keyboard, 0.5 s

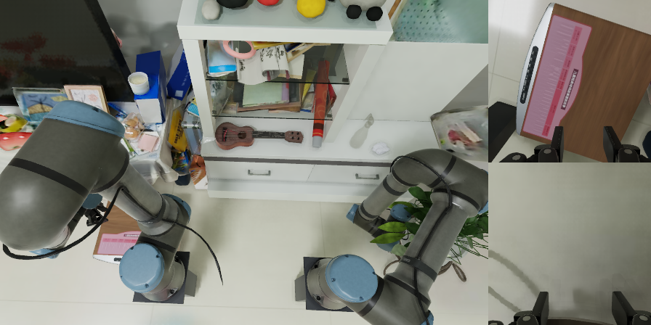R 706 1391 281, 19 96 -21, 4 21 98, 60. L -529 1027 317, 12 99 -3, -28 6 96, 40. Camera 1426, 0 88 47, 100 0 0

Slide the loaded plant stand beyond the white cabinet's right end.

R> d29 s2 x1
